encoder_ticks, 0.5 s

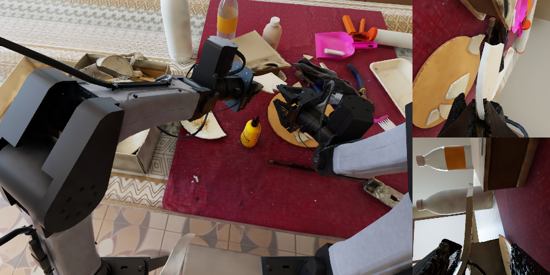R joints -11 107 30 64 -42 86, 419 -200 101, 84 51 -18, -20 -3 -98, 49. L joints -34 118 77 10 23 -89, 432 -140 120, 43 -77 -48, 42 -30 86, 7. Camera 59 -4 561, 45 0 -89, 0 -100 0
1919,3268,2387,2778,1571,3024,49,1665,3391,2924,2161,2311,1035,7

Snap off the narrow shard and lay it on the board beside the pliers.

1933,3290,2427,2794,1616,3046,50,1665,3391,2924,2161,2311,1035,0
